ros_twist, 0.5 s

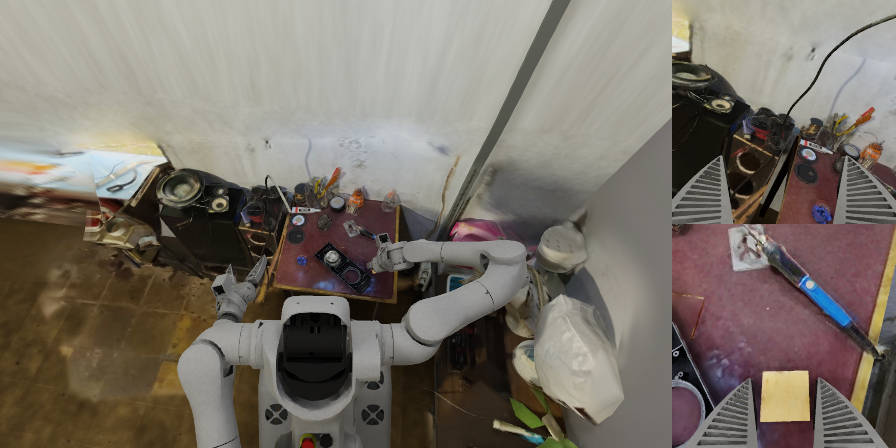R 447 -208 19, 35 10 -93, 26 -97 -1, 64. L 344 258 235, 92 -3 -39, 11 -94 33, 117. Camera -187 -36 1349, 53 0 -85, 0 -100 1

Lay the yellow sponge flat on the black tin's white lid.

right_twist: {linear: {x: 0.001, y: 0.001, z: -0.002}, angular: {x: 0.01, y: 0.00, z: 0.00}}
right_gripper: {position: 0.054}
left_twist: {linear: {x: 0.000, y: 0.000, z: 0.000}, angular: {x: 0.00, y: 0.00, z: 0.00}}
left_gripper: {position: 0.118}
